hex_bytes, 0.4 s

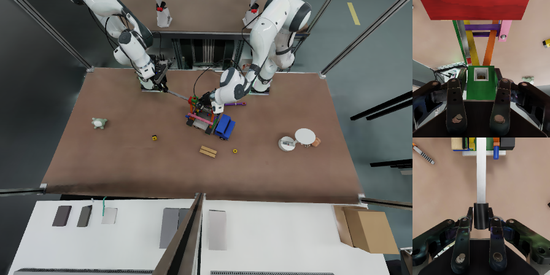R -290 769 614, 26 96 -7, -42 5 -90, 24. L -56 770 503, -60 74 30, -44 1 -90, 40. Camera 1053, 0 95 31, 100 0 0

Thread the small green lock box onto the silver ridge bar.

84C7F581070B7FA7C0FFF7FF7DA80E8097F47FDFFF
